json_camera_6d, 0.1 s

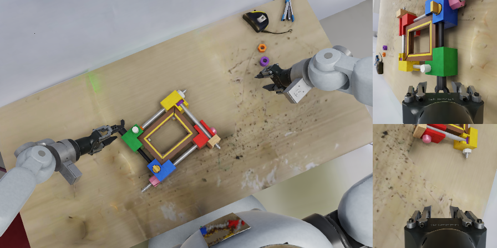R 231 -130 1165, -38 -2 92, -64 -71 -28, 40. L -217 28 1199, 60 -26 76, -50 61 61, 55. Camera 1239, 0 -22 -98
{"right": {"position": [0.231, -0.130, 1.165], "rotation": [-0.663, 0.701, -0.262, -0.643, -0.713, -0.279], "gripper": 0.040}, "left": {"position": [-0.217, 0.028, 1.199], "rotation": [0.625, 0.744, -0.237, -0.500, 0.614, 0.610], "gripper": 0.055}}

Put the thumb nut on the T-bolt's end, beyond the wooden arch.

{"right": {"position": [0.240, -0.131, 1.178], "rotation": [-0.583, 0.791, -0.188, -0.709, -0.608, -0.358], "gripper": 0.056}, "left": {"position": [-0.219, 0.029, 1.181], "rotation": [0.626, 0.741, -0.244, -0.570, 0.648, 0.505], "gripper": 0.056}}
